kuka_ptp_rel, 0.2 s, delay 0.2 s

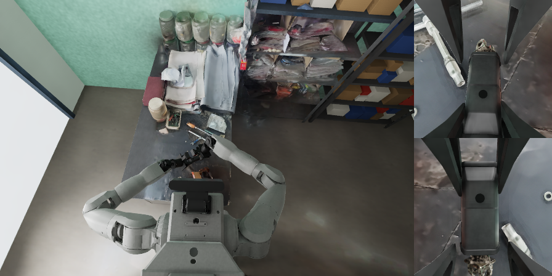R joints -46 -32 71 90 5 -21 71, 496 25 60, -21 40 -89, 89 45 0, 51. L joints 17 55 -54 -109 36 20 15, 463 86 57, 38 -72 -58, -88 -47 1, 33. Camera 21 -27 1373, 43 0 -90, 3 -100 1

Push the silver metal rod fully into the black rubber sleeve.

R: PTP_REL {A1 -0.12, A2 -0.52, A3 -0.23, A4 0.02, A5 -0.20, A6 0.47, A7 0.19}
R: GRIP(52.2)
L: GRIP(0.0)
